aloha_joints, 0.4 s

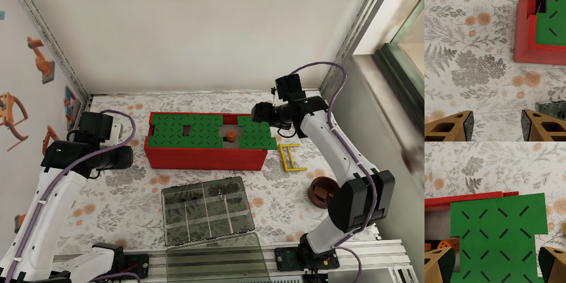R joints 13 95 90 -50 -5 25, 415 -199 215, 54 20 -82, -9 -95 -29, 68. L joints -12 68 76 -70 -7 -9, 268 269 238, 48 0 -87, 0 -100 0, 40. Camera -102 16 879, 54 -3 -84, -5 -100 1
[-0.202, 1.182, 1.330, -1.217, -0.123, -0.152, 0.43, 0.221, 1.651, 1.562, -0.872, -0.082, 0.428, 0.74]

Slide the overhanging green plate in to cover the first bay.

[-0.202, 1.182, 1.330, -1.217, -0.123, -0.152, 0.43, 0.249, 1.698, 1.586, -0.963, 0.008, 0.363, 0.75]
